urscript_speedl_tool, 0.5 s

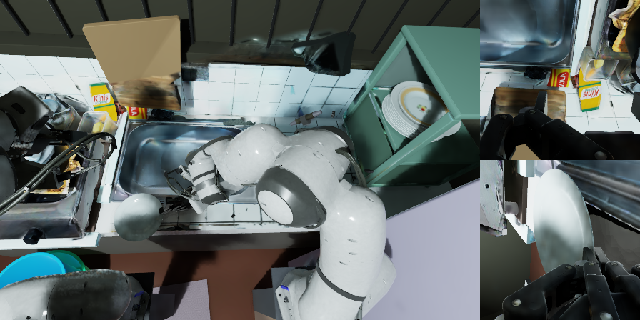R -211 926 280, -82 53 -20, 52 85 13, 6. L -386 538 336, -4 86 51, -100 -1 -7, 88. Camera 1054, 8 87 48, 100 -9 0

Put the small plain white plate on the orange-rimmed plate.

speedl(in_tool([0.010, -0.041, -0.110, 0.22, -0.36, -0.18]), a=5) # right
rq_move(254) # right
speedl(in_tool([0.000, 0.000, 0.000, 0.00, 0.00, 0.00]), a=5) # left
rq_move(0) # left
